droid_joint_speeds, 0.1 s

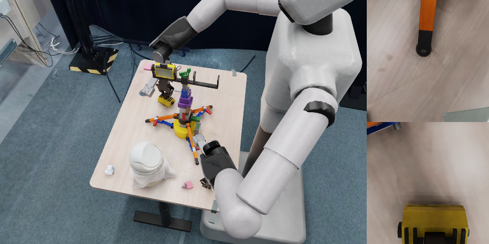R joints 75 24 -125 -52 54 37 38, 479 -217 68, -2 -1 -100, 92 -40 -2, 22. L joints -43 52 103 -108 -71 51 25, 200 188 24, 0 -2 -100, -83 -56 1, 8. Camera 214 696 1121, 11 -59 -80, -98 -19 0

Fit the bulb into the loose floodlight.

[0.25, 0.53, 0.01, -0.31, -0.06, -0.49, 0.13, 0.86, -0.23, 0.36, -0.02, -0.06, 0.06, -0.22, -0.83, 1.00]
